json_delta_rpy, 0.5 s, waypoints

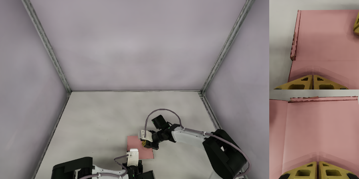R 264 -23 53, 0 65 -76, 100 0 0, 0. L 188 46 56, 83 1 -56, 1 -100 -1, 0. Camera -73 42 861, 70 -2 -71, -1 -100 1

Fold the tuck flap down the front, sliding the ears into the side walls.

{"right": {"position": {"x": 0.9, "y": -1.6, "z": -2.8}, "rotation": {"roll": -1.6, "pitch": 0.4, "yaw": -0.5}}, "left": {"position": {"x": -1.3, "y": -0.7, "z": -9.6}, "rotation": {"roll": -0.4, "pitch": 1.3, "yaw": -0.1}}}
